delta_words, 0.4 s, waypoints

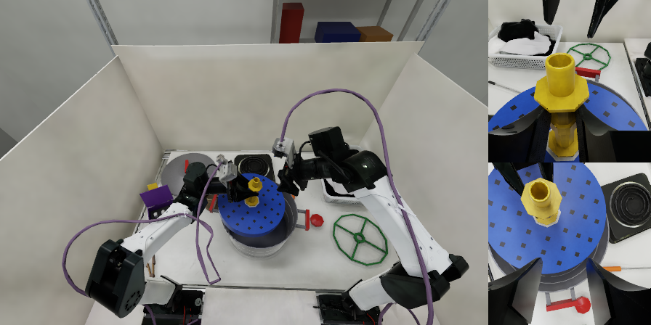R 106 511 363, -72 60 34, 35 -10 93, 50. L 23 564 369, 100 -2 5, 5 3 -100, 24. Camera 873, -2 76 65, 100 2 0

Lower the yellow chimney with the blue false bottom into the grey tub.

R left 13 up 10 near 17 tipnear 1 ccw 4 tipright 1 close 1 L right 15 down 6 near 3 tipaway 4 cw 2 tipleft 1 close 24
